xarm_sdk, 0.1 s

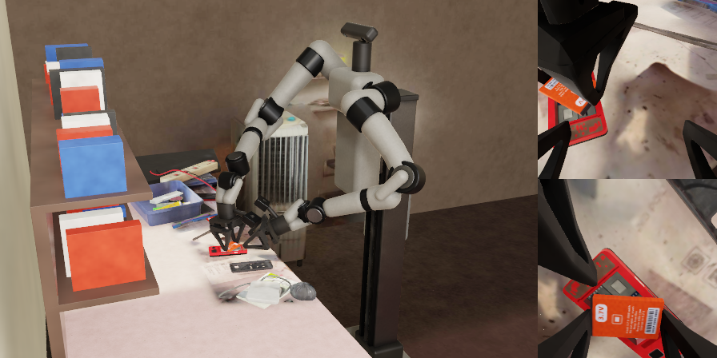R 463 125 27, -6 8 -100, 80 60 0, 52. L 396 103 24, 78 -41 -47, -47 -88 -2, 89. Camera 912 1700 830, -32 -88 -34, -94 34 0
right.set_servo_cartesian([463.5, 124.7, 27.2, 180.0, -5.6, 127.0])
right.set_gripper_position(487)
left.set_servo_cartesian([396.1, 103.0, 23.5, -178.1, -62.2, -29.7])
left.set_gripper_position(845)

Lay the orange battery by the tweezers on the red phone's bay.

right.set_servo_cartesian([463.2, 125.5, 23.5, 179.7, -6.0, 126.7])
right.set_gripper_position(379)
left.set_servo_cartesian([391.3, 104.8, 14.8, -179.4, -60.8, -28.5])
left.set_gripper_position(843)
